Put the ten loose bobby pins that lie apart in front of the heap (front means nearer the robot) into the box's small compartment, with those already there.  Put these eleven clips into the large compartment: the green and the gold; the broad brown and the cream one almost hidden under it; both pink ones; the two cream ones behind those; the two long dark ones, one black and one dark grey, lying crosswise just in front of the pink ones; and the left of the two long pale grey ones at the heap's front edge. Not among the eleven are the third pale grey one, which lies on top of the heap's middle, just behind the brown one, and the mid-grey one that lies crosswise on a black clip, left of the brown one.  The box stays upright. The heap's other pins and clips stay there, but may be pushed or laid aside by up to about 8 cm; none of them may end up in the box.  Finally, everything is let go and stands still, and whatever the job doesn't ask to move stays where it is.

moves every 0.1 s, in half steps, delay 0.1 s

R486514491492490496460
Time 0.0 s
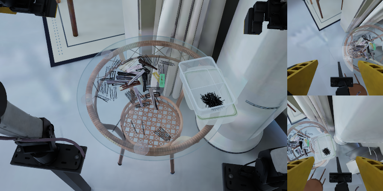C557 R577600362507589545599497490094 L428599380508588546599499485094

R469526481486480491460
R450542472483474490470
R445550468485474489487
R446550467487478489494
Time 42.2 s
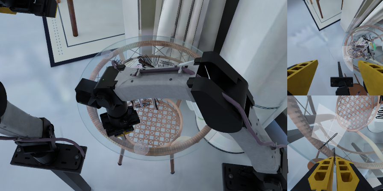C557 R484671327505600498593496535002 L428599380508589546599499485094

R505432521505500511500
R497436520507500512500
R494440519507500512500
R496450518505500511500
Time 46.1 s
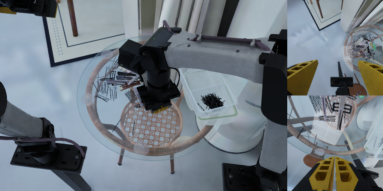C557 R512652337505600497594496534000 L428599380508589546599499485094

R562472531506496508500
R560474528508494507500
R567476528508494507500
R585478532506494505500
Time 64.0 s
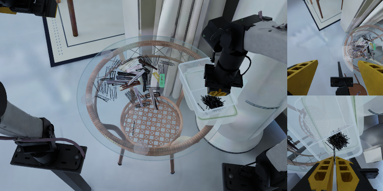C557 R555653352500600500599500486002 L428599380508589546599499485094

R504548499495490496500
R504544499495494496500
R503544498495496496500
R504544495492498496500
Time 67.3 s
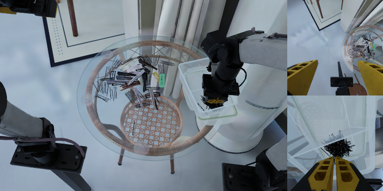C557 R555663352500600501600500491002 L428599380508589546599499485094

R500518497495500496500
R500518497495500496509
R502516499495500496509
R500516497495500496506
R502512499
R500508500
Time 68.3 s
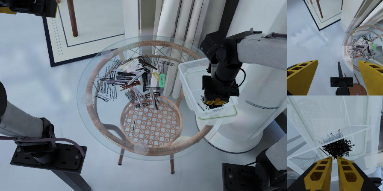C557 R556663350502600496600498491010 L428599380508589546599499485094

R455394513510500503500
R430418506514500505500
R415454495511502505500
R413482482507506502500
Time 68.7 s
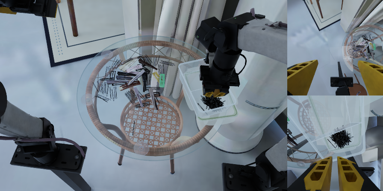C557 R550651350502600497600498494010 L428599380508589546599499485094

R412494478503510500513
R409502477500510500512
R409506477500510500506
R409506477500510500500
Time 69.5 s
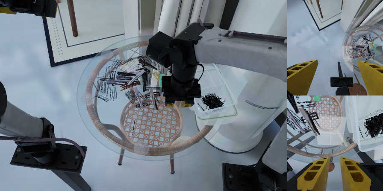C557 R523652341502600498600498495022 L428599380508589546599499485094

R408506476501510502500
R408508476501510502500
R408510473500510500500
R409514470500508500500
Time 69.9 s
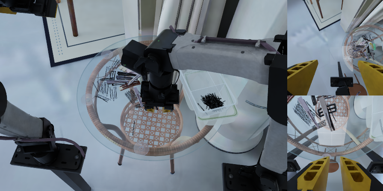C557 R508653337501600499600499494022 L428599380508589546599499485094

R414530471500508500500
R423544472500508500500
R431552474500508497500
R450536482
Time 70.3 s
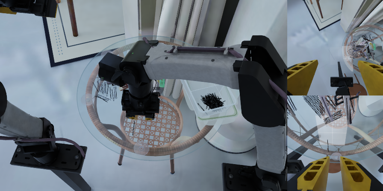C557 R496659333502600499600498493022 L428599380508589546599499485094

R467536489
R478538497
R485548496
R497554490
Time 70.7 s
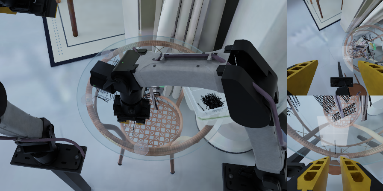C557 R491663332499600500600501491022 L428599380508589546599499485094

R503552488497502492500
R503544488498500494500
R502538489
R502536489
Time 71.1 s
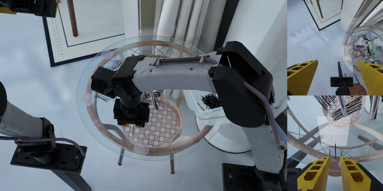C557 R491669332500600500600500491022 L428599380508589546599499485094

R502538489
R503538488498500494500
R503536488498500494500
R503528488498500494500
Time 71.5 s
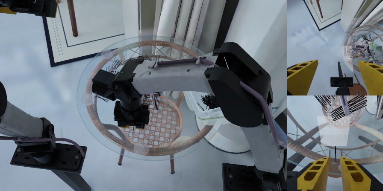C557 R491671332500600500600500491022 L428599380508589546599499485094

R502524489
R502520489
R502520489
R502520489
R502520489
R502520489
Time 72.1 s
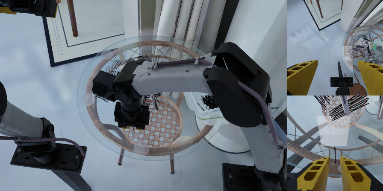C557 R491672332500600500600500491022 L428599380508589546599499485094

R500516490
R500510493
R499504496
R499504496
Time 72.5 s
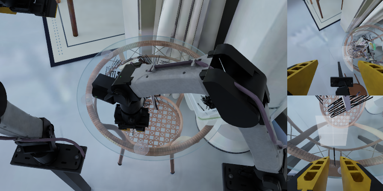C557 R491674332502600499600498491022 L428599380508589546599499485094

R499504496500500500495
R499504496500500500495
R499504496499500498494
R502504496500500497494
R502504496500500497494
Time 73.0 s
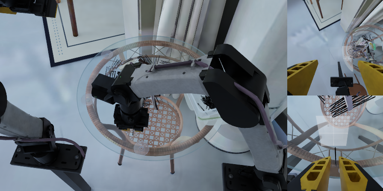C557 R490674332501600500600499491015 L428599380508589546599499485094

R504504495500502497495
R505504496500502497495
R505504496499502496495
R506504498499500496495
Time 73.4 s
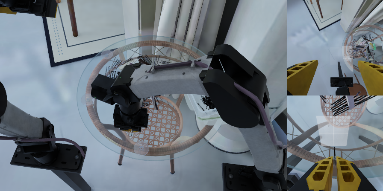C557 R490674331501600500600499491003 L428599380508589546599499485094

R506504498
R504504499
R504504499
R503484500500500497507
R500466500
R501446504
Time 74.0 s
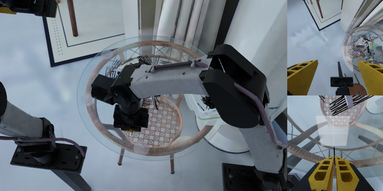C557 R491674331503600499600497491002 L428599380508589546599499485094

R492426513504500505500
R497426517504500509500
R501428522507500512500
R497438520507500512500
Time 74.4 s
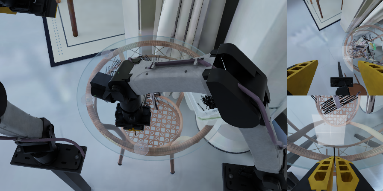C557 R493670330507600497599493491002 L428599380508589546599499485094

R497448520505500511500
R496458518504500509500
R494460519504500509500
R493460518505500511500
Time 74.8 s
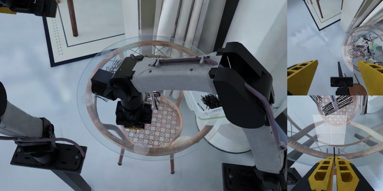C557 R494667330506600497599494491002 L428599380508589546599499485094

R491460519505500511500
R491460519505500511500
R494460519505500511500
R493462518505500511500
R493460518504500509500
R496460518504500509500
R491460519505500511500
R491462519505500511500
R491460519505500511500
R493460518505500511500
R493460518505500511500
R493462518505500511500
R493460518504500509500
R496460518504500509500
R491460519505500511500
R491460519505500511500
R491460519505500511500
R491462519505500511500
R491460519505500511500
R492464516504500509500
R491468514504498509500
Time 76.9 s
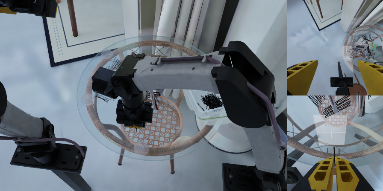C557 R494666331505600498599495490002 L428599380508589546599499485094

R492470513504498509500
R492470513503500508500
R506446518503500508500
R519424526503500508500
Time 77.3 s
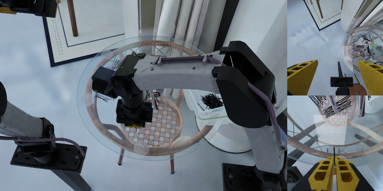C557 R494666331506600498599494491002 L428599380508589546599499485094

R544406537505500511500
R563398546507498512500
R579422544505498511500
R588456535504496505500
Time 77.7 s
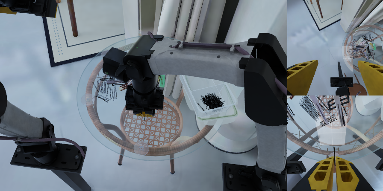C557 R502653336502600499599497489002 L428599380508589546599499485094

R586482526500494500500
R587490524499492498500
R588490525500492500500
R585488525501492502500
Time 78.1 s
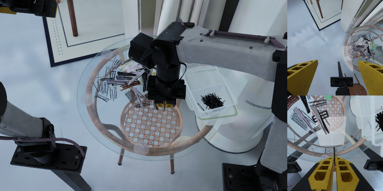C557 R517651340503600498599497488002 L428599380508589546599499485094

R582490524502492503500
R583490526504492505500
R582492524502492503500
R582492524502492503500
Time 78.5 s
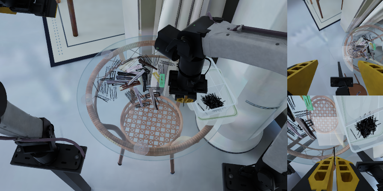C557 R531650345503600497599497488002 L428599380508589546599499485094

R580494525502492503500
R580494525504492502500
R578506522504490502500
R577520521504490502500
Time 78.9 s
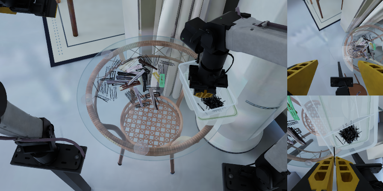C557 R545650349502600497599498487002 L428599380508589546599499485094

R570526518501490502500
R547534510500490500500
R524538505501490502500
R510538497500492500500
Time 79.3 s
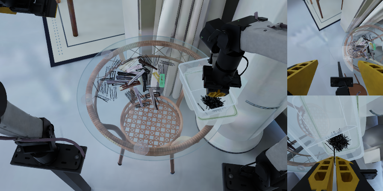C557 R554655352501600498599499489002 L428599380508589546599499485094

R509534496
R508530497
R508528497
R508528497
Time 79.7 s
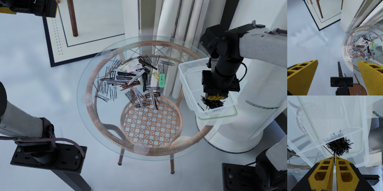C557 R554660352500600500600500491002 L428599380508589546599499485094

R508528497
R508528497
R509528496
R509524496
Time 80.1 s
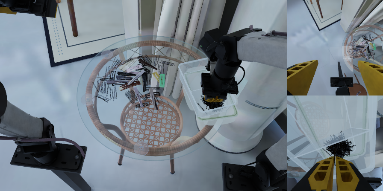C557 R554663352500600500600500492002 L428599380508589546599499485094

R509516496
R508512497
R506510498
R506510498
R506510498
R506510498
R506510498
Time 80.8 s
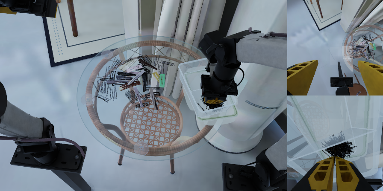C557 R555664352501600499600499492002 L428599380508589546599499485094

R506508498
R504504499
hold
hold
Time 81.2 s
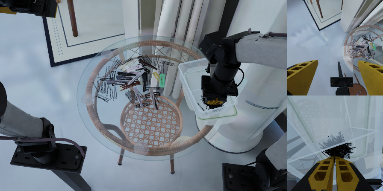C557 R555665352501600498600499492002 L428599380508589546599499485094

hold
R502500499500500500514
R502500499500500500509
hold
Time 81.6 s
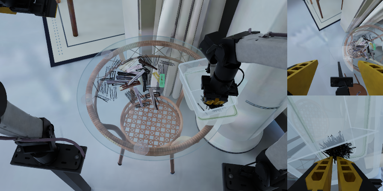C557 R556665352501600498600499492010 L428599380508589546599499485094

hold
hold
hold
hold
R498472501 L520512500494496499460
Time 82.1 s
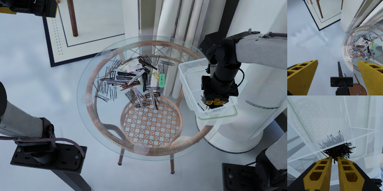C557 R556665352501600498600499492011 L428599380508589546599499485094

R498446501 L539524499489494498460
R495418511506500501500 L557540500484490499468
R489398525518500504500 L561552502482486499486
R490392527521500505500 L561558505481482501494
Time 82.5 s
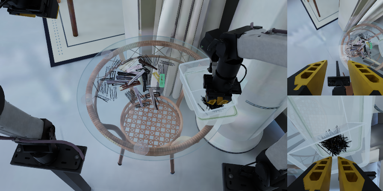C557 R557660350503600494600496492011 L436601380510590543599497484044

R499396526524500502500 L560558504484480502500
R506400525526500501500 L560558504484480502500
R512400523527500500500 L561558502485480503500
R510422520523500501500 L538544504488482504500
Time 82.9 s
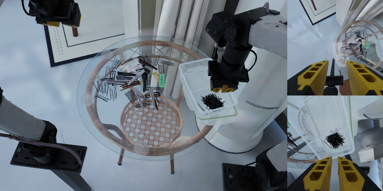C557 R557646352503600501600497492011 L448609380509593536599495487041

R517424523523500501540 L540544503488482504500
R525422521522500499540 L547546503489482505500
R532408524524500500528 L564556503486484505500
R524422520523500501510 L541548502489486505500
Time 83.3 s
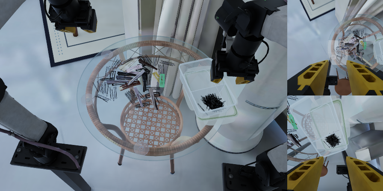C557 R561637354504600508600497491053 L458615380508595531600494492041

R524422520523498501505 L540546503491484504500
R527420517522498499500 L547546503491484504500
R534408520526498498500 L562556504486486505500
R523424515523498498500 L542546504489488505500
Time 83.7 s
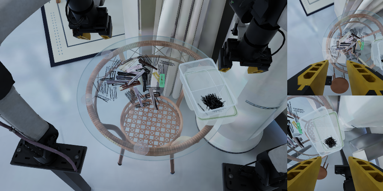C557 R565627357504599516599497490060 L467621380506596526600494497041

R525424514523498498500 L544540505494486505500
R529420513520498497500 L554536505495486504500
R536408516523498498500 L569546506491486504500
R525426511520498497500 L550532511495488504500
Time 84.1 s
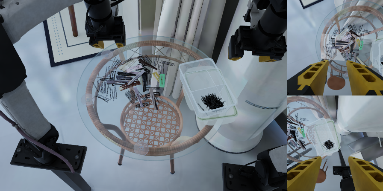C557 R570618359505597524599497490060 L476629379504598519600496501041

R521434509520496497500 L552526514498488501500
R522434506520498497500 L561524512497488500500
R526424508525498497500 L577534513496488501500
R521438505520498497500 L556530509496490501500
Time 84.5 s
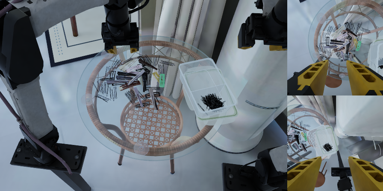C557 R573610361506595531599497490060 L485635380501599514600498505041

R517446500520498497500 L556530509496490501500
R514452499520498497500 L564528510496488498500
R516448501525500497500 L579538507492488499500
R511452502523500498500 L560534501493490500500
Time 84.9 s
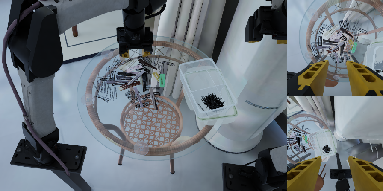C557 R576605362507593537599496490060 L495641381500599511600499509041

R507460500517500500500 L557538500492490499500
R504470499513500501500 L560540501492490499500
R503472500510500500500 L568548502490490500500
R502474499510500500500 L552542497491492501500
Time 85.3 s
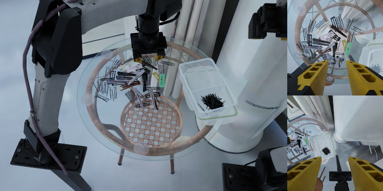C557 R577603362508591541599496490060 L504648382500600508599499513041

R502474499510500500500 L539542496491492501500
R502474499510500500500 L533538498492492499500
R500474497510500500500 L532540499492492499500
R500474497510500500500 L528540497491494501500
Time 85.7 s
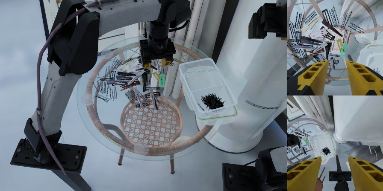C557 R577603362508591541599496491060 L510654382498600503599501516041

R500474497510500500500 L528534497493496500500
R500474497508500501500 L523528498
R500474497508500501500 L517524500
R500476497508500501500 L514524499
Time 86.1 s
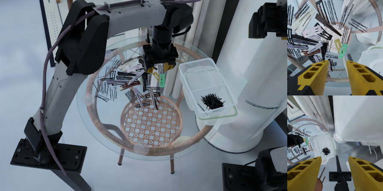C557 R577603363508590542599496490060 L512659381498600500598502518041

R500480497508500501500 L510528497
R500480497507500502500 L506532495
R500482497506500501500 L503536490
R500482497506500501500 L499534488495498506500
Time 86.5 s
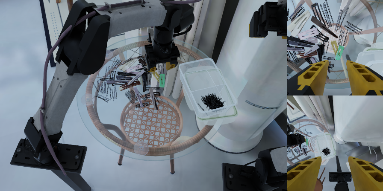C557 R577602363508590543599496490060 L514660383501600502598499519041

R500482497506500501500 L498532487495498506500
R500482497506500501500 L496528488495500506500
R500484497506500501500 L496526488495500506500
R500484497506500501500 L496526488495500506500
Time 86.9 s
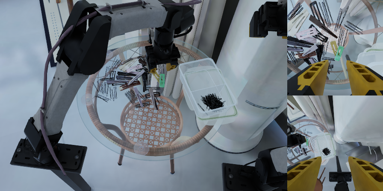C557 R577602363508590543599496490060 L515661383500600502598499519041

R500486497 L496526488495500506500
R500488497 L496526488495500506500
R500488497 L496526488495500506500
R500488497 L496526488495500506500
R500488497 L496522491495500506500
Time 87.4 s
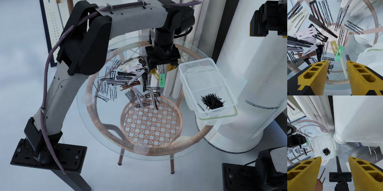C557 R577601363507590544599496490060 L515662382500600501598500519041

R500488497 L498514494
R500490497 L499504498
R500490497
R500492497
